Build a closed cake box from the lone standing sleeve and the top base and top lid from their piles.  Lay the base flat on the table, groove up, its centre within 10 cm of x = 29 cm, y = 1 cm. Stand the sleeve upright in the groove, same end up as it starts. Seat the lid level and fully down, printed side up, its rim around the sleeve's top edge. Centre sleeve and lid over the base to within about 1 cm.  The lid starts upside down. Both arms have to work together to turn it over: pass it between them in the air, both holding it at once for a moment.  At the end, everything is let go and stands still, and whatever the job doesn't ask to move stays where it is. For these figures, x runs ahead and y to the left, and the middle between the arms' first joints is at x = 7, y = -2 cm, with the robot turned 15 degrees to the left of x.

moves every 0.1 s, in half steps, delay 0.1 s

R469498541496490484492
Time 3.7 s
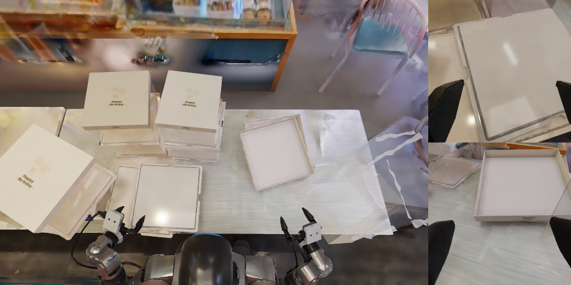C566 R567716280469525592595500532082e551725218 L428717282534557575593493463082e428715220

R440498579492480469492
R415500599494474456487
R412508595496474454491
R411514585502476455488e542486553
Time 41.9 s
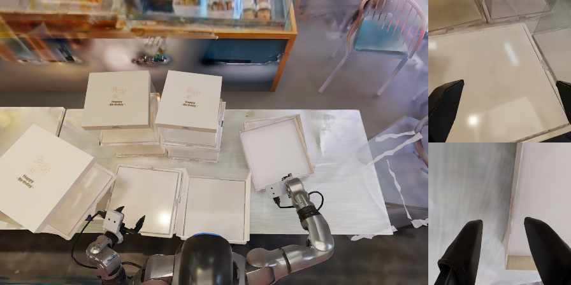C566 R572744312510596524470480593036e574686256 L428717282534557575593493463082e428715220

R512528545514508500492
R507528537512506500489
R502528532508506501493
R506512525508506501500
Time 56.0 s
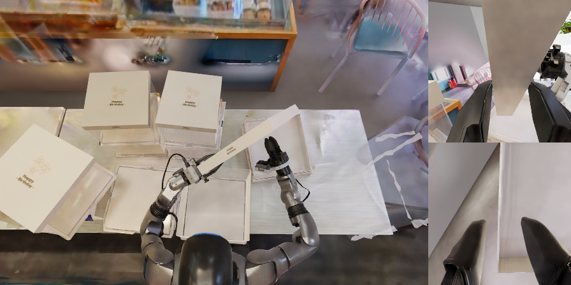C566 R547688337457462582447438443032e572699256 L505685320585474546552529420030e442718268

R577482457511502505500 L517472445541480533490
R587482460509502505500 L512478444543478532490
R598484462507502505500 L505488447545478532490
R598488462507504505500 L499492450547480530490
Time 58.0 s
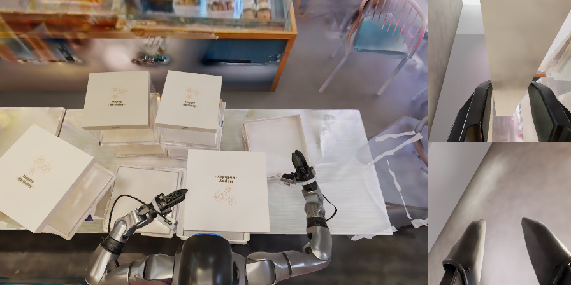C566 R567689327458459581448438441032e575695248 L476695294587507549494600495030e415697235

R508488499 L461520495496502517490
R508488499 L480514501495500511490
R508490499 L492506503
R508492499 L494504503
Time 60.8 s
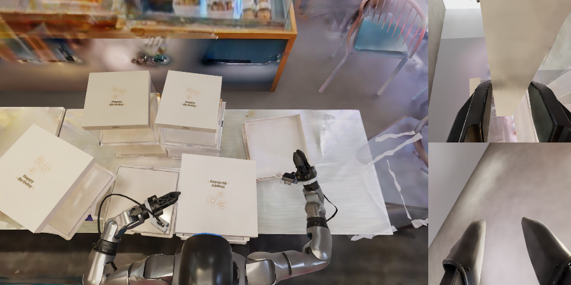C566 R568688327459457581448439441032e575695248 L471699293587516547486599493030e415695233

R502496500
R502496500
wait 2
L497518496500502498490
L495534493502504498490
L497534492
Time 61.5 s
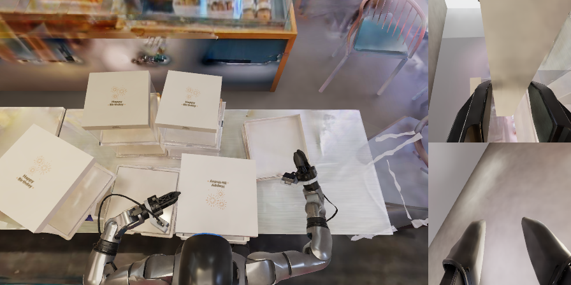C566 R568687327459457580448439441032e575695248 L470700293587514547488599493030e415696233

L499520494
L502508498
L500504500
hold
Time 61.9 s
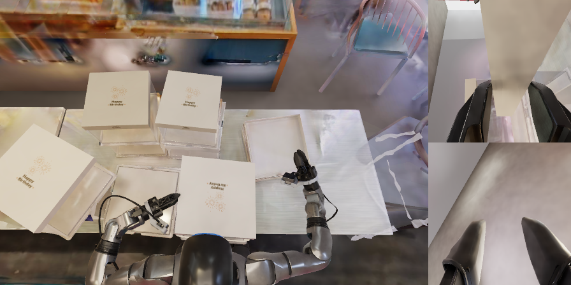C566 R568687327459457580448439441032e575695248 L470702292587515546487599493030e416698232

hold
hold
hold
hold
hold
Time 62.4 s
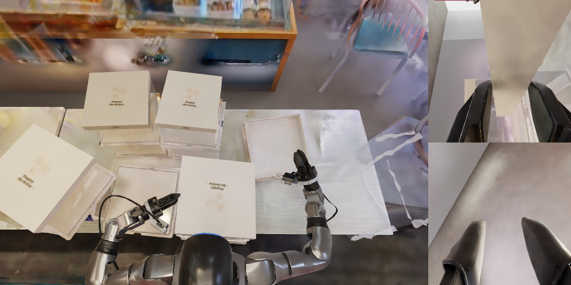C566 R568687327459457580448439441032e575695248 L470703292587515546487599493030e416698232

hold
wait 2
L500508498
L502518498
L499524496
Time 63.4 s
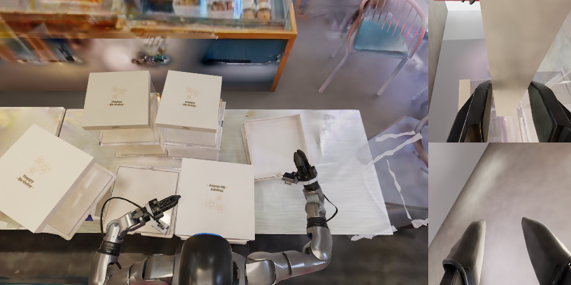C566 R568687327459457580448439441032e575695248 L470707291587515546487599493030e417701231

L490504489506502501490
L495510493508502501490
L495516495508502501490
L498522498506502499490
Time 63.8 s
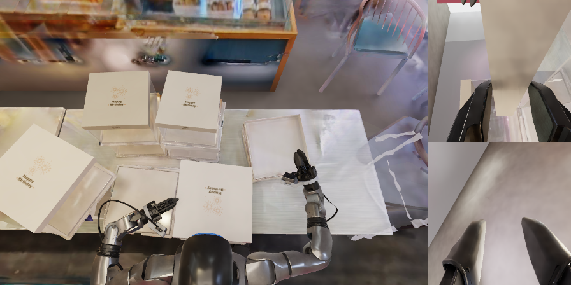C566 R568687327459457580448439441032e575695248 L468708290588512546487599498030e418703230

L498528498504502497490
L498530498501502496490
L498530498499500494490
L500532498497500494490
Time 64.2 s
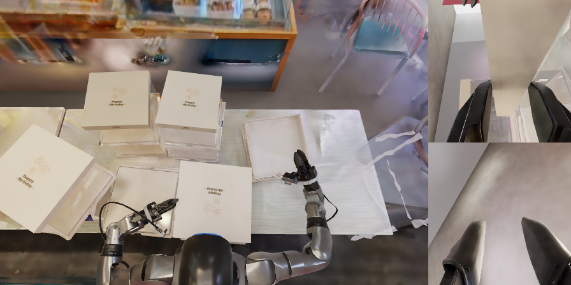C566 R568687327459457580448439441032e575695248 L468713290588508546491600500030e420708230

L502532498497502494490
L502536498497502494490
L502532498497502492490
L502524498
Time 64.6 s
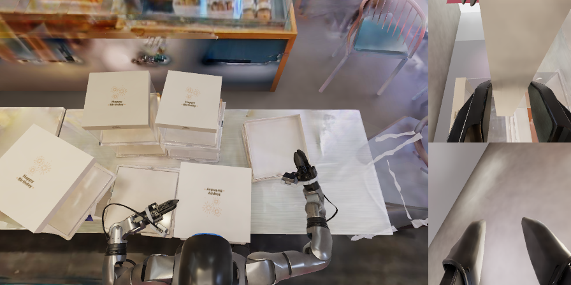C566 R568687327459457580448439441032e575695248 L468718290588504546495600500030e422712230

L504512497
L503504495
L503504495
L503502495
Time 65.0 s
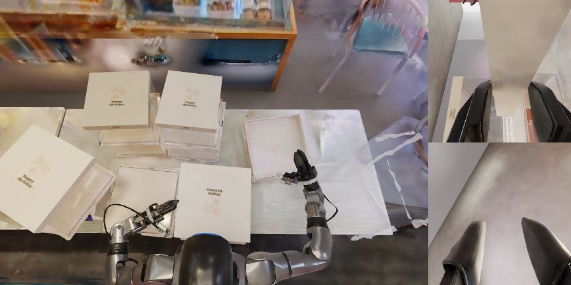C566 R568687327459457580448439441032e575695248 L468719290589503546497600499030e423713230

L503502495
L503502495
L503502495
L501502496
L503502495
L503502495
L502502498
L501502496
L503502495500502502514
L503502495500502502512
L502502498500502502510
L502502498
hold
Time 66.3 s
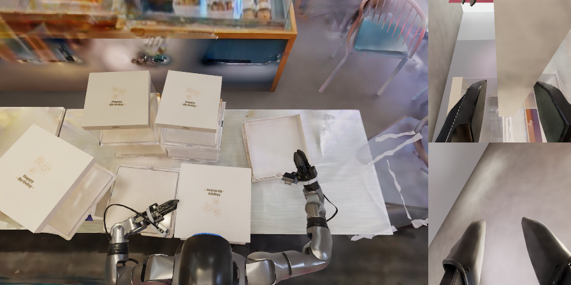C566 R568687327459457580448439441032e575695248 L468719290589504546496600499041e423713230

hold
L482498490498494500509
L463494483498490500509
L442488474500484500505
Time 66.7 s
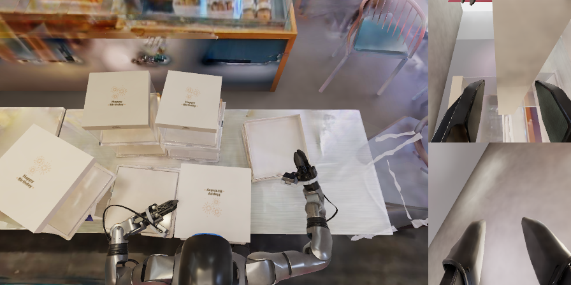C566 R568687327459457580448439441032e575695248 L465720289587505549496600497049e423712228

L434480473504482499500
L425480472502480502500
L423482470502480502500
L449488479500488502500
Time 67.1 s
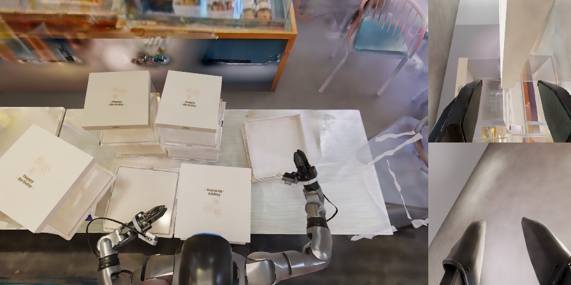C566 R568687327459457580448439441032e575695248 L453716284581504558497600498049e423709221

L474494489500494502500
L494500497
hold
L498504498
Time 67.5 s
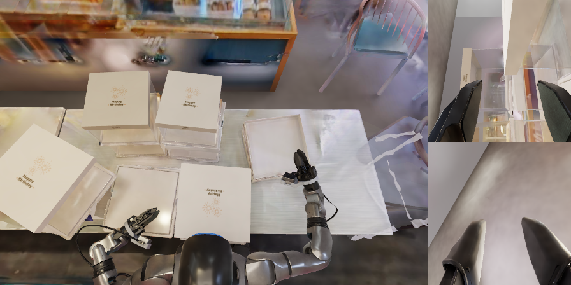C566 R568687327459457580448439441032e575695248 L450715283580503560497600499049e423708219

L500504498
hold
hold
hold
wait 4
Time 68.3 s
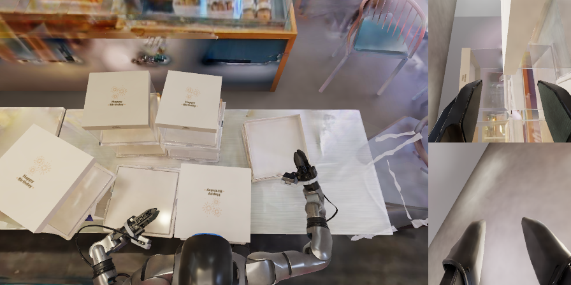C566 R568687327459457580448439441032e575695248 L450716283580504560496600498049e423708219

hold
hold
hold
hold
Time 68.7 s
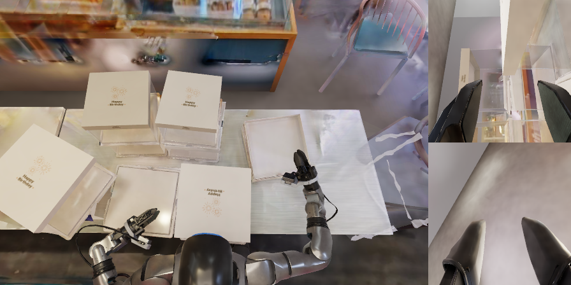C566 R568687327459457580448439441032e575695248 L450716283580504560496600498049e423708219

hold
hold
hold
hold
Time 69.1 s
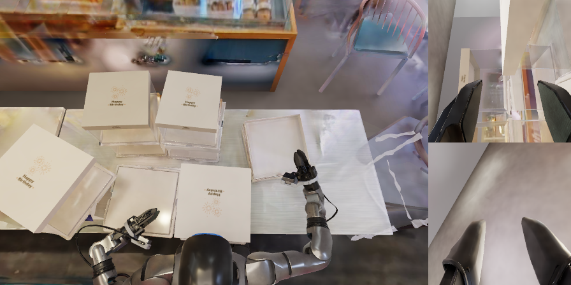C566 R568687327459457580448439441032e575695248 L450716283580504560496600498049e423708219

done
